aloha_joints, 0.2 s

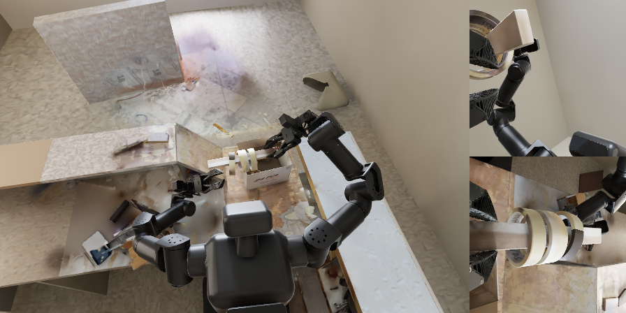R joints -79 -57 49 -104 -35 45 87, 446 -145 394, -8 70 -71, 99 12 0, 38. L joints -43 45 -78 -86 87 -65 -70, 371 62 352, -12 -76 63, -96 -8 -28, 28. Camera -184 34 1356, 55 -3 -84, -9 -100 -3
[-0.745, 0.782, -1.359, -1.509, 1.522, -1.126, -1.229, 0.30, -1.382, -0.993, 0.853, -1.813, -0.618, 0.787, 1.513, 0.40]

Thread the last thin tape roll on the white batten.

[-0.698, 0.846, -1.298, -1.538, 1.578, -1.100, -1.310, 0.31, -1.378, -0.996, 0.857, -1.800, -0.613, 0.767, 1.513, 0.00]
